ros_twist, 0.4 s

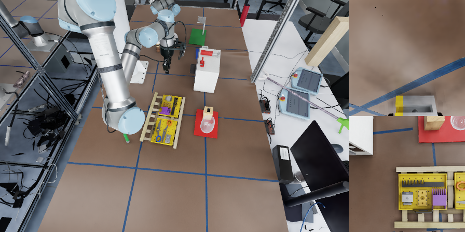R 331 -300 302, 1 0 -100, -11 -99 0, 39. L 160 740 20, -52 47 -71, -67 -74 0, 58. Camera 422 -1125 1014, -3 57 -82, 100 8 1

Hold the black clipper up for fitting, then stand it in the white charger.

right_twist: {linear: {x: 0.000, y: 0.000, z: 0.000}, angular: {x: 0.00, y: 0.00, z: 0.00}}
right_gripper: {position: 0.039}
left_twist: {linear: {x: -0.001, y: 0.001, z: 0.000}, angular: {x: 0.00, y: 0.00, z: 0.00}}
left_gripper: {position: 0.004}
